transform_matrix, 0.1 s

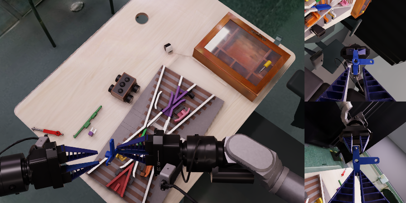R 343 -63 227, 47 88 -3, 59 -29 76, 12. L 353 1 245, -22 -96 -19, 58 -29 77, 29. Camera 169 -56 1024, 29 -16 -94, -48 -88 0
right matrix: -0.658 0.586 0.474 0.343 0.376 -0.290 0.880 -0.063 0.653 0.757 -0.030 0.227; gripper: 0.012
left matrix: 0.786 0.576 -0.224 0.353 -0.064 -0.285 -0.956 0.001 -0.614 0.766 -0.187 0.245; gripper: 0.029

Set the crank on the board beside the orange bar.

right matrix: -0.658 0.586 0.474 0.343 0.377 -0.289 0.880 -0.063 0.653 0.757 -0.031 0.227; gripper: 0.000
left matrix: 0.786 0.576 -0.226 0.351 -0.065 -0.288 -0.956 -0.009 -0.615 0.765 -0.189 0.242
